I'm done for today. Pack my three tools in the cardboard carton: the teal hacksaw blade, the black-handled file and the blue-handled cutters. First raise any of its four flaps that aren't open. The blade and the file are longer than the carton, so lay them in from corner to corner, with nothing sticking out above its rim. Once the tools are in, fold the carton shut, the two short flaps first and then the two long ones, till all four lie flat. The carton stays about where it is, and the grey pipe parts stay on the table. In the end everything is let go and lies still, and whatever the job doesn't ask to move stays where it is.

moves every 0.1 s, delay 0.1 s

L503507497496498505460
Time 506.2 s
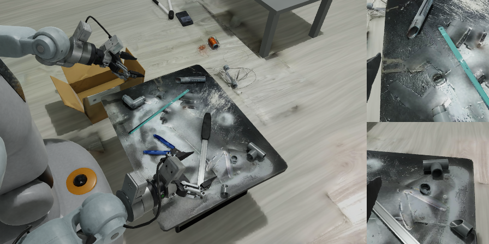C551 R517668348575526561563499422092e391643243 L463668443575558533539503408093e319631432

L507514493491496510460
L510511493491497509460e534516514
L509509495493497507464e531499526
L507511497494497508477
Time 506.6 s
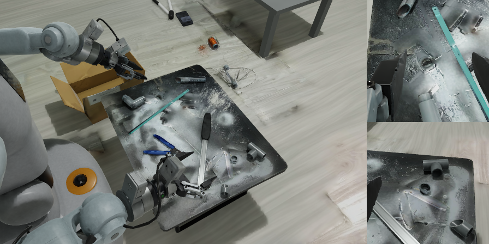C551 R517668348575526561563499422092e391643243 L465673440564571528543496410043e329637435

L508512495493497509487
L509512495493496509500e537502518
L509513495493495509500
L509515494492495511500
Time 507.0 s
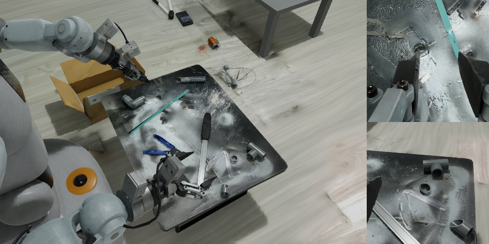C551 R517668348575526561563499422092e391643243 L468680436550584521550492414031e346638443

L510516493492495512500e543503511
L510515495493494512500e544498513
L509517495493494512500
L510517494492494512500
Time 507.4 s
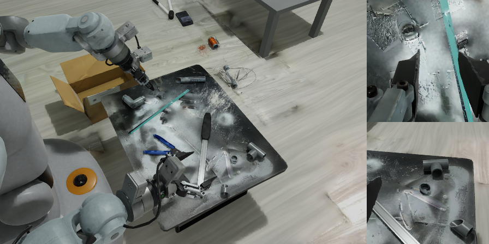C551 R517668348575526561563499422092e391643243 L471685433536592515557491419031e361637449

L509516496493493513500e543459535
L509516499494493514500e546457531
L509519498494493515500
L510523497494492516500
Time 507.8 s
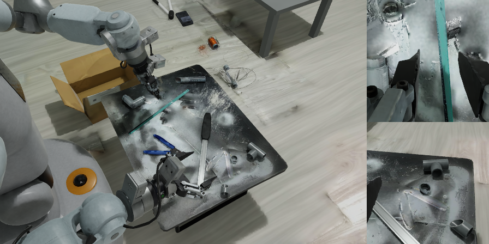C551 R517668348575526561563499422092e391643243 L475693428513599504568494427031e381625458

L510526495494491516500e550476503
L507526501497493511500
L504526505499496506500
L499517502500499503500
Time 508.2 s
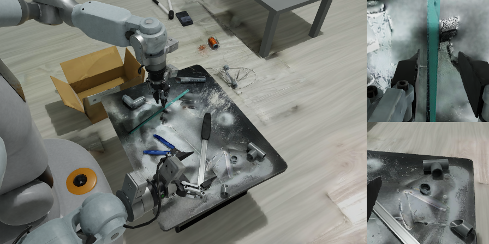C551 R517668348575526561563499422092e391643243 L478703427500600499573499432031e392619458

L498506501e503493503
Le502491504
L500499502
hold
